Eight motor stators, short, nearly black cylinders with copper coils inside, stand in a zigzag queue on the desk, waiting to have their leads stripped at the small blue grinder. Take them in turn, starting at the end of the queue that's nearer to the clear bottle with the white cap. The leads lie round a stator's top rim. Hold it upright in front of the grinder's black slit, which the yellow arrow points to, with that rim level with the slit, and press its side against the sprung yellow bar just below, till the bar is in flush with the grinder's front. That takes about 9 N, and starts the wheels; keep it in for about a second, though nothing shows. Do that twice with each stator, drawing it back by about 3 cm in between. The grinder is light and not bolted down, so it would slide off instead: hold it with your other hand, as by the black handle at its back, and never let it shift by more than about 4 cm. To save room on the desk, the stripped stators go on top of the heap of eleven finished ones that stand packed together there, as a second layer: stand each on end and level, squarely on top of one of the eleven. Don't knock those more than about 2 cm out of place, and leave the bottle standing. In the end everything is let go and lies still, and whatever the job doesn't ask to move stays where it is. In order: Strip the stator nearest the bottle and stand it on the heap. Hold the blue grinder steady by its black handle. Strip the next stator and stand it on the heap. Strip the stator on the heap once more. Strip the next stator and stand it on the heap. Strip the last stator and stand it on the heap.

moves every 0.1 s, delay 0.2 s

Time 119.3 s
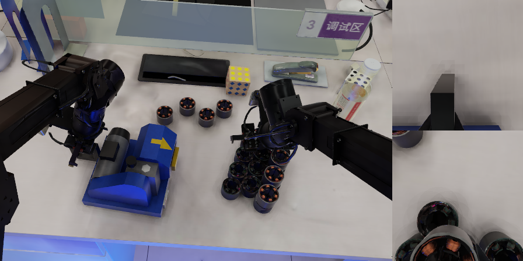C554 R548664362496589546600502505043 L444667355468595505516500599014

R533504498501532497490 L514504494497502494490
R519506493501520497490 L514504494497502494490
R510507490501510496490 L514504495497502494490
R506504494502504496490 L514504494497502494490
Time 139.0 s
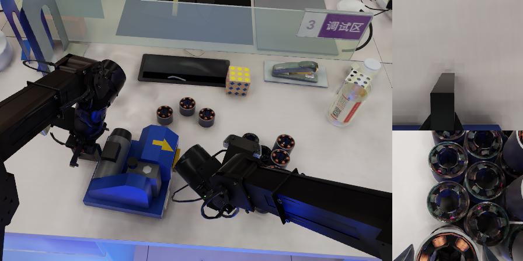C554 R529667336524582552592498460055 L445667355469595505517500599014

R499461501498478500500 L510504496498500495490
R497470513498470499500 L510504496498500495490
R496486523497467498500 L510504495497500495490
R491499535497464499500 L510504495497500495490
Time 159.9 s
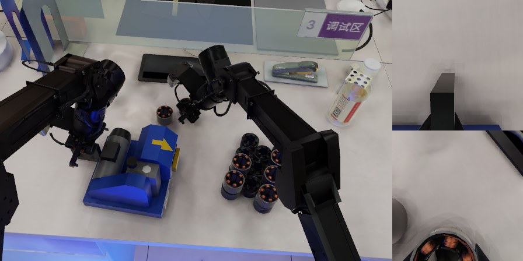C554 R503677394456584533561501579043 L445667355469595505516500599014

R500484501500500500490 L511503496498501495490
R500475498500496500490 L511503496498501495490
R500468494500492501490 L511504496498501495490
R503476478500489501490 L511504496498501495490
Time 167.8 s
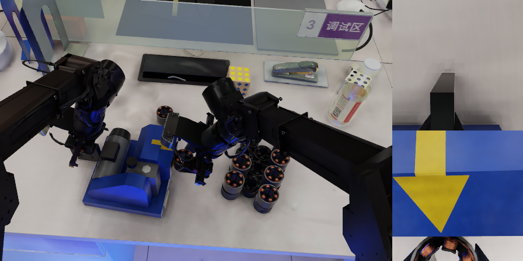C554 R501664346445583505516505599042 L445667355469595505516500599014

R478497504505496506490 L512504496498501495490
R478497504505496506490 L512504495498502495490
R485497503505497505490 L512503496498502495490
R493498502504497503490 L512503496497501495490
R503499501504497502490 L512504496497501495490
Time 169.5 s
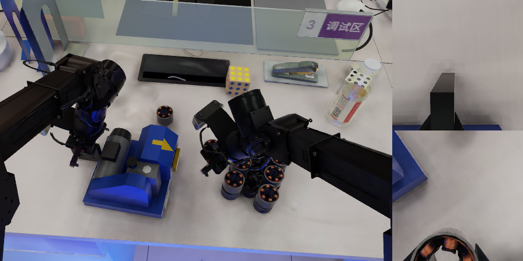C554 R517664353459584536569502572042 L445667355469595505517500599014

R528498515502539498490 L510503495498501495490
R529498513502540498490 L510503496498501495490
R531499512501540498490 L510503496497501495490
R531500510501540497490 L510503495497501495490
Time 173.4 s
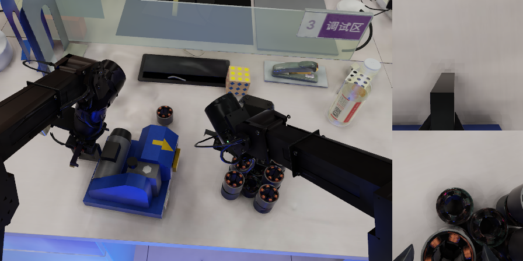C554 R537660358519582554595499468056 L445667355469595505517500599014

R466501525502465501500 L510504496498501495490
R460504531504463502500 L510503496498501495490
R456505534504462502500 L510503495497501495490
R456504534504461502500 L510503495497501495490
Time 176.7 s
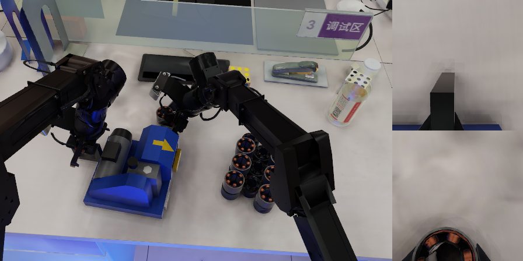C554 R488676386435574519531502595044 L446667355469595505517500599014

R500501502501501500486 L509503496498500496490
R500501502501501500486 L509503496498500495490
R500494502 L509503496498500495490
R500486502 L509503496498500496490
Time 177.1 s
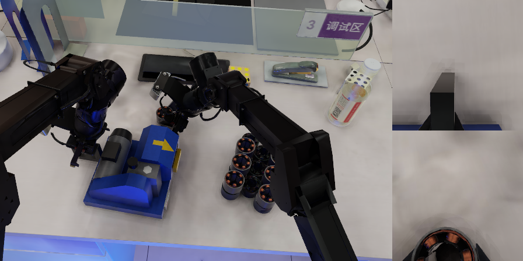C554 R488676386435573519531503595043 L446667355469595505517500599014

R502475500500499499490 L509503495498500496490
R504465497501497500490 L509503496498500496490
R517470486500496501490 L509503496498500495490
R528476477500495501490 L509503496498500495490
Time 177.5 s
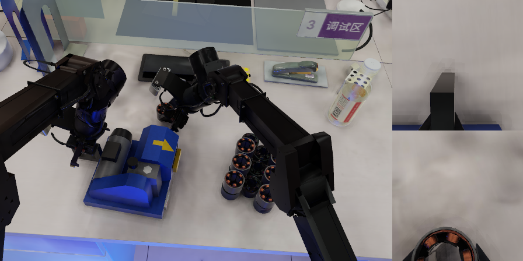C554 R488672387436574519531502595043 L446667355469595505517500599014

R533475467502494503490 L509504496498500496490
R531476459505493504490 L509503495498500496490
R527480451504492504490 L509503495498500496490
R524483449504492504490 L509503495498500496490
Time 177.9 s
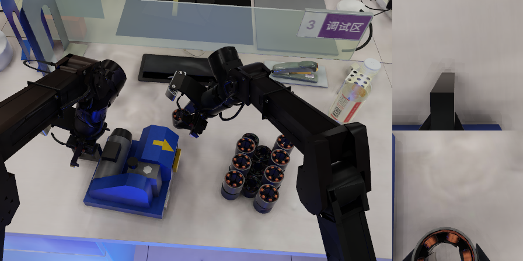C554 R501667375437576514527505596043 L446667355469595505517500599014

R519488449504492504490 L508503495498500496490
R514492450503493504490 L508503496498500496490
R501495461503494504490 L509503496498500496490
R491496471503495504490 L509503495498500496490
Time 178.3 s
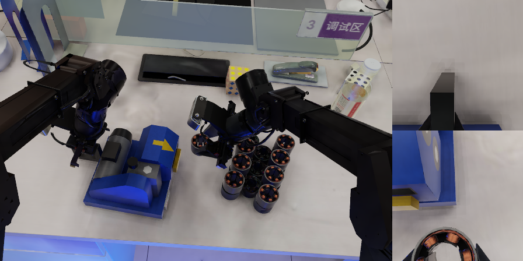C554 R511664355435575510520504598043 L446667355469595505517500599014

R483495486503496504490 L508503496498500496490
R482494496502498503490 L509503496498500496490
R488493501 L509503496498500496490
R494495502 L509503496498500496490
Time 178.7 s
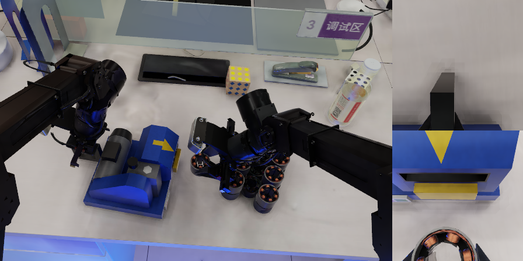C554 R509664344434574508514502599043 L446667355469595505517500599014

R498496502 L509503496498500496490
R499496502 L509503496498500495490
R498496502 L509503496498500495490
R498496502 L509503496498500496490
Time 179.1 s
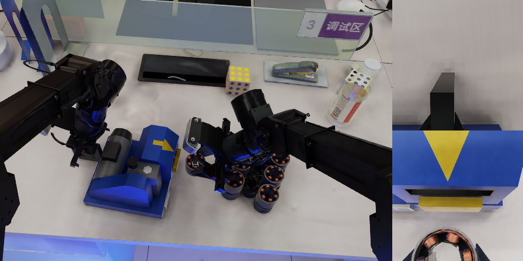C554 R507664344433574508514502599043 L446667355469595505517500599014

R499496502 L509503495498500496490
R499497501 L509503496498500496490
R499498500 L509503496498500495490
R499498500 L509503496498500496490
L509503496498500496490
R494499501 L509503496498500496490
R489500503 L509503496498500496490
R483501503 L509503496498500495490
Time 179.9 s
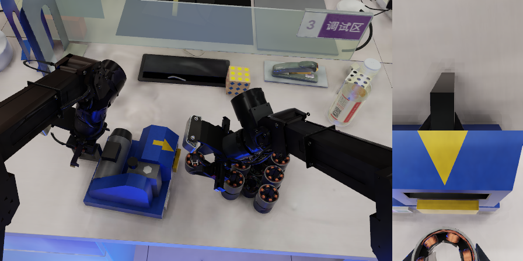C554 R507663345432573509514501599043 L446667355469595505517500599014

R479502501499499501490 L509503496498500496490
R481502501500499502490 L509503496498500496490
R477501501502498503490 L509503496498500496490
R478500501503498503490 L509503496498500496490
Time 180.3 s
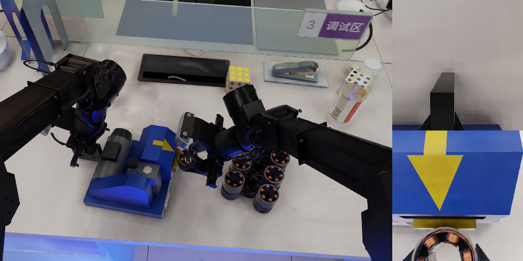C554 R503663346432573508515503599043 L446667355469595505517500599014

R479499501503498504490 L509503496498501495490
R480499500504497504490 L509503496498501495490
R481498499504496504490 L510503496498501495490
R482498499504496504490 L510503496498501495490
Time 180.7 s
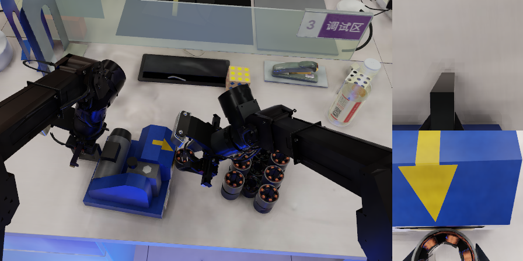C554 R501663346432573509517504598043 L445667355469595505517500599014

R482498499504496504490 L510503496498501495490
R482498499504496504490 L510503496498501495490
R482498499504496504490 L510503496498501495490
R482498499504496504490 L510503496498501495490
R482498499504496504490 L510503495498501495490
R482498499504496504490 L510503496498501495490
R482498499504496504490 L511503496498501495490
R482498499504496504490 L511503496497501495490
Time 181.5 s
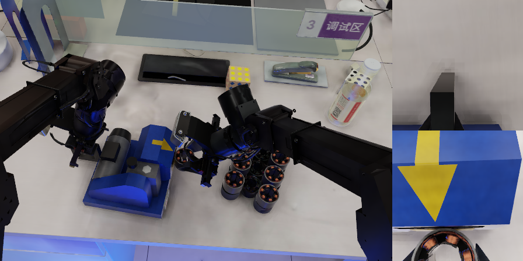C554 R501663346432573509517504598043 L445667355469595505516500599014

R482498499504496504490 L510503496497501495490
R482498499504496504490 L511503496498501495490
R482498499504496504490 L511503496498501495490
R482498499504496504490 L511503496498501495490
R489499499504496502490 L511503496498501495490
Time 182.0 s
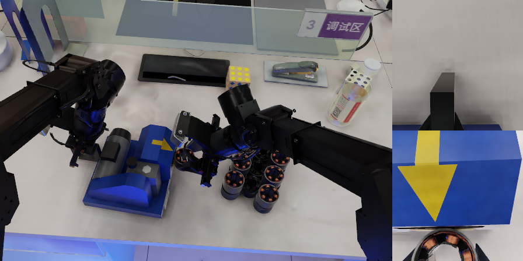C554 R501663347432573509517504598043 L445667355469595505516500599014

R496499498503497501490 L510503496498501495490
R504500497502497500490 L510503496498501495490
R512500496 L511503496498501495490
R518500495 L511503496498501495490
R523500494 L510503496498501495490
R521499496 L511503496498501495490
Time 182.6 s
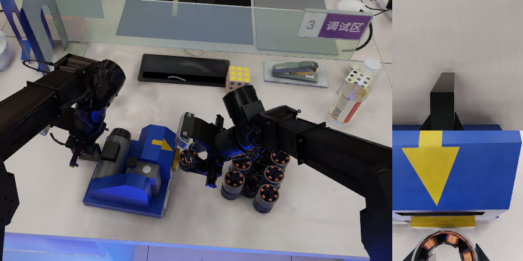C554 R504663346432573508515503599043 L445667355469595505516500599014

R515501495 L511503496498501495490
R502501495 L510503496498501495490
R493500497 L511503496498501495490
R484499499 L511503496498501495490
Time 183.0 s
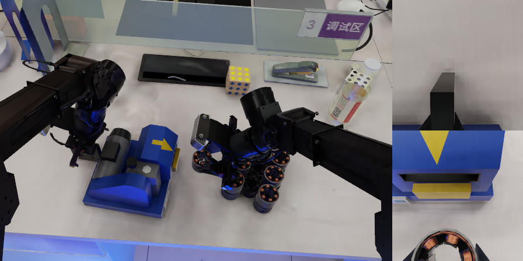C554 R511663345432572509515502599043 L445667355469595505516500599014

R478501501 L510503496498501495490
R477503502 L511503496498501495490
R480503503500501499490 L511503496498501495490
R483502503501501500490 L510503496498501495490
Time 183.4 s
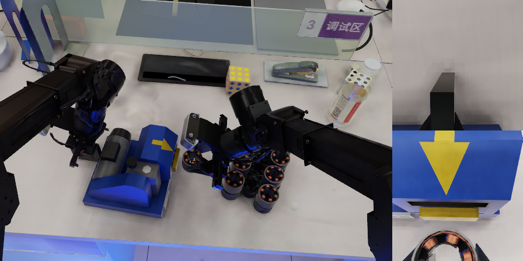C554 R504662345431572507513502599043 L445667355469595505516500599014

R479501504503500502490 L511503496498501495490
R480501503504499503490 L511503496498501495490
R482501503504498503490 L511503496498501495490
R482500503504497503490 L511503496498501495490
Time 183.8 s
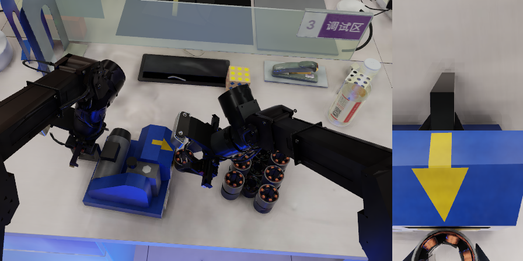C554 R501662345431572507515504599043 L445667355469595505516500599014

R483500503505497503490 L511503496498501495490
R484499501505497503490 L511503495498501495490
R484499501505497503490 L512503495498501495490
R484499502505497503490 L512503496498501495490
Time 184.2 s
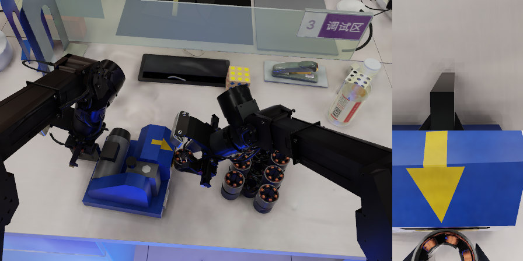C554 R501663346431572507516505599043 L445667355469595505516500599014

R484499502505497503490 L511503496498501495490
R484499501505497503490 L511503495498501495490
R484499501504497503490 L512503495498501495490
R484499501504497503490 L512503496497501495490
R484499501505497503490 L512503496497501495490
R484499501505497503490 L512503496498501495490
R484499501505497503490 L512503496498502495490
R484499501505497503490 L512503496498502495490
R491500501504497502490 L512503496498502495490
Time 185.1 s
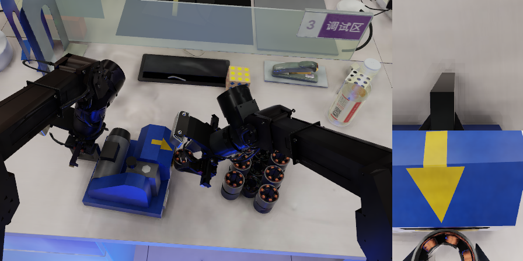C554 R501663346431572508516505599043 L445667355469595505516500599014

R498500501504498500490 L512503496498502495490
R507501499503498499490 L512503495498502495490
R515501498 L512503496498502495490
R519501500502501499490 L506501498498501495490
R521500501501503499490 L500499500498501495490
R520499513501516500490 L500500499498501495531
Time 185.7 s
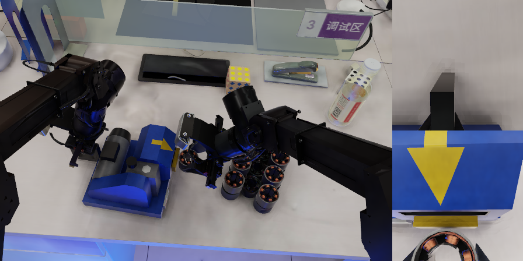C554 R504663346432573508515503599043 L445667355469595505516500599014

R517500522501527500490 L501500500498501496531
R516500531501535499490 L496498501500500500524
R516499535501537499490 L489495504502499504505
R518499534500538499490 L487494505503499505500
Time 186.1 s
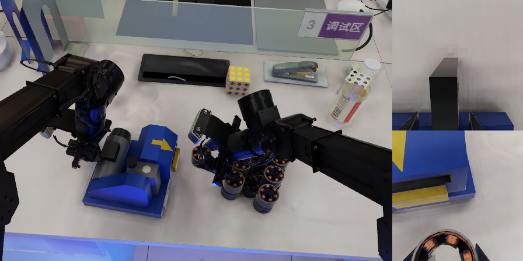C554 R511663350436573523536503593043 L449669353478597501518503598042

R520499532500538499490 L487494505503499505500
R523499529501538499490 L489487504502499504500
R525499526501539499490 L493481503502499503500
R529499522501539499490 L495472498
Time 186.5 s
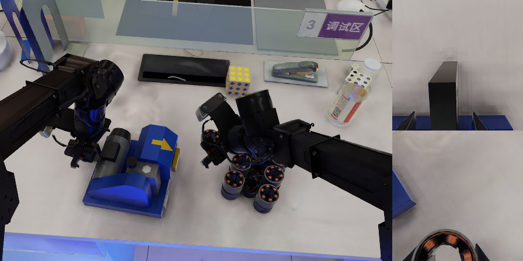C554 R517663362453574548574502568043 L447668354476597502518503598044

R532500520501539499490 L495466494
R535499517502539498490 L492464483
R538500513501540498490 L490467473
R540501509501540497490 L491477476
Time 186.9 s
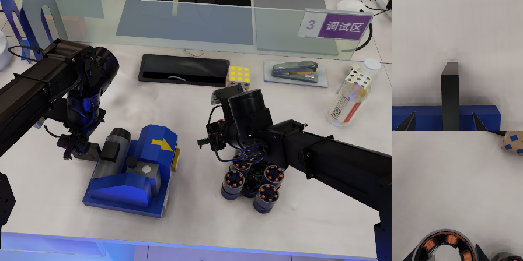C554 R525663369480574564596502528043 L446659353475597503518502598044

R542501508501540497490 L493486484
R536503502501536497490 L496495493
R531505496501533496490 L497497498
R520506490501521496490 L498498500
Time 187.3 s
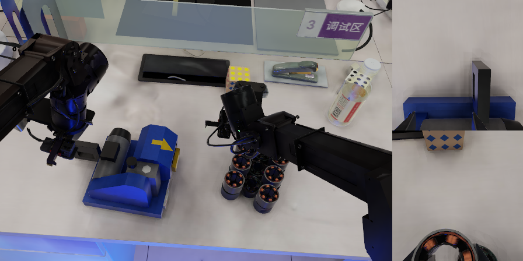C554 R537663372510575566599502483043 L443651345475597503518502598044

R511507486501510496490 L498498500
R507503491501505496490 L498498501
R508497498502504496490 L498498501
R509496500502503495490 L499498501
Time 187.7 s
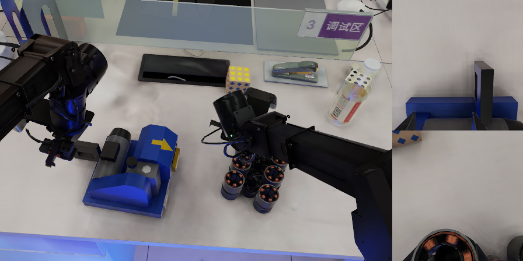C554 R541667369523576561593501463043 L443650344474597502518502598044

R509496500502503495490
R509496500502503495490
R509495500502503495490
R507496500502502496490
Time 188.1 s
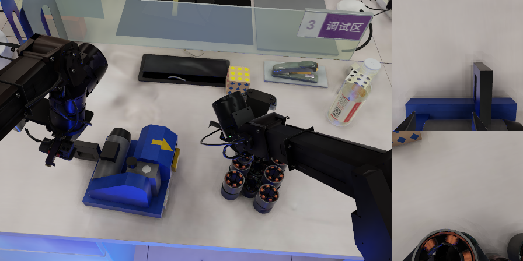C554 R541667369524575561593501463043 L443650345474596503518502598044

R504498500
R502499500
hold
hold
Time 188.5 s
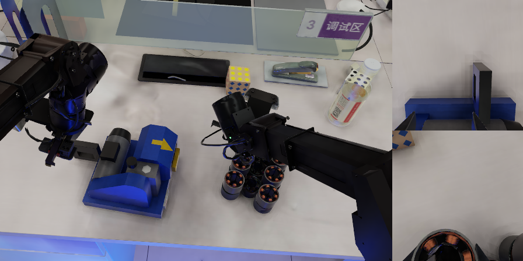C554 R543666369528574562592498461043 L443650345473596503518502598044

hold
hold
hold
hold
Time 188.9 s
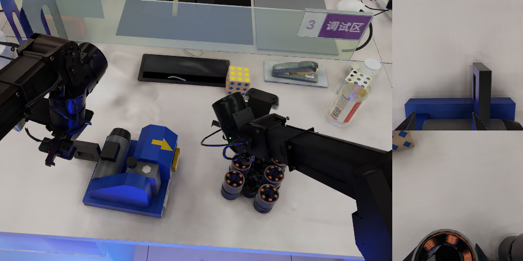C554 R543666369528573562592498461043 L443650345473596503518502598044

R499502498
R498504497
R498505498
R499505499
R500503500500501500514
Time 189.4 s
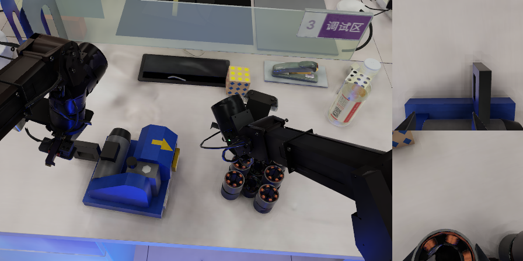C554 R542667368528573562592498461043 L443650345473596503518502598044

R500503500499501500514
R500503500499501500510
R500505498
R500506497
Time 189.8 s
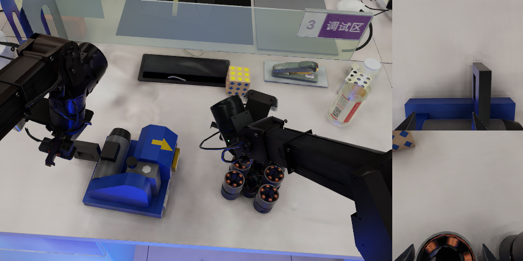C554 R542666369529572563592498461055 L443650345473596503518502598044

R499506498
R499506498
R499498498
R499490499
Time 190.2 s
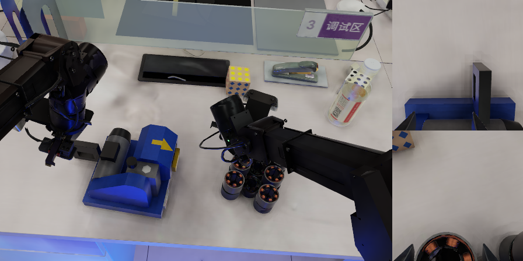C554 R542666369529572563592498460055 L443650345474596503518502598044

R500478502500499501506
R501469504500499501506
R507467516500499501508
R513470527499499500505
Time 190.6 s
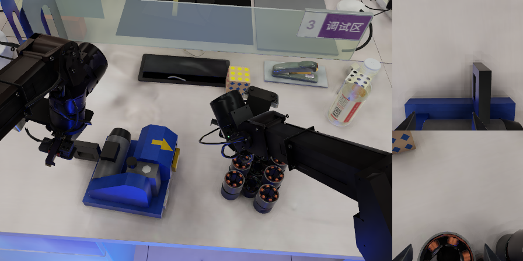C554 R542662369529573562592498460059 L443650345474596503518502598044

R517477531499499500506
R515484529
R509491520497498499500
R506494513
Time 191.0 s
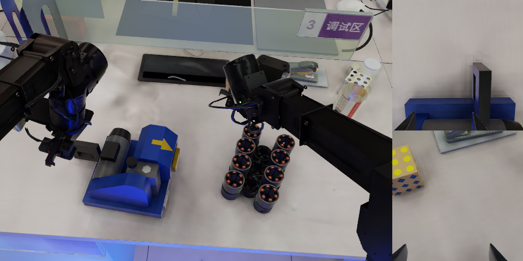C554 R546650380528572563591500460067 L443650345473596503518502598044

R502499505
hold
hold
hold
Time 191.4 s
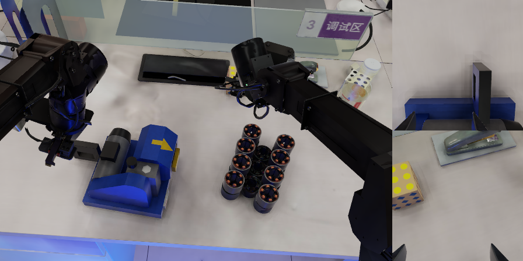C554 R549648384528573562592499460068 L443650345473596503518502598044

hold
hold
hold
hold
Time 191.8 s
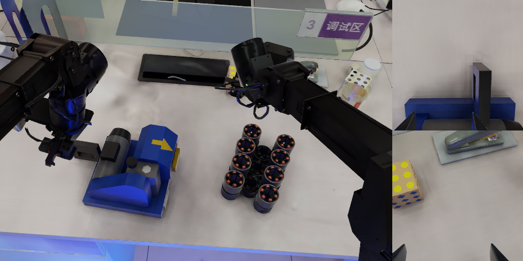C554 R548648384528573562592498461068 L443650345473596503518502598044

hold
hold
hold
hold
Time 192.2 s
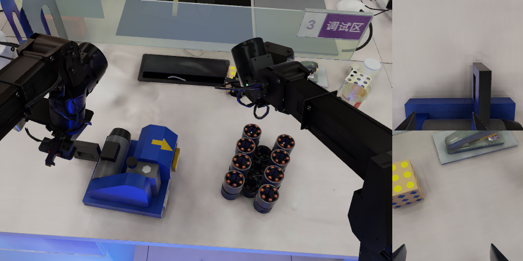C554 R548648385528574562592498461068 L443650345473596503518502598044

hold
hold
hold
hold
